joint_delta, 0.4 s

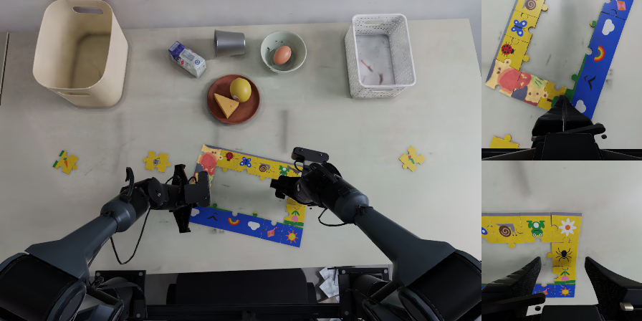R joints 33 102 -50 1 44 46, 238 -148 34, 0 0 -100, -24 -97 0, 78. L joints -25 103 -38 -44 27 98, 229 119 15, 5 -35 -94, -100 -10 -1, 0. Camera 156 7 834, 21 -1 -98, -1 -100 0

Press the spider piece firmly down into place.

R499517512500474498501 L499507498517505489500
